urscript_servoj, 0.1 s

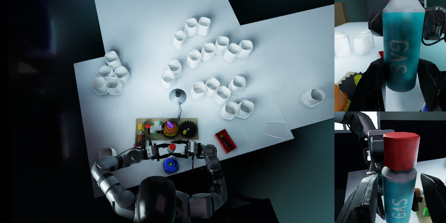R joints -16 -30 3 -9 37 9 72, 233 -41 191, 8 99 8, 100 -8 0, 46. L joints -68 54 -111 -1 -61 -53 -8, 233 -38 152, 18 -98 7, -98 -19 -2, 34. Camera 77 -22 1150, 33 0 -94, -1 -100 0
servoj([-0.2741, -0.5191, 0.0514, -0.1626, 0.6472, 0.1489, 1.2613]) # right
rq_move(109) # right
servoj([-1.1839, 0.9476, -1.9366, -0.0190, -1.0709, -0.9205, -0.1314]) # left
rq_move(147) # left

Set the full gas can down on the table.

servoj([-0.2689, -0.5176, 0.0521, -0.1670, 0.6446, 0.1458, 1.2600]) # right
rq_move(103) # right
rq_move(255) # left
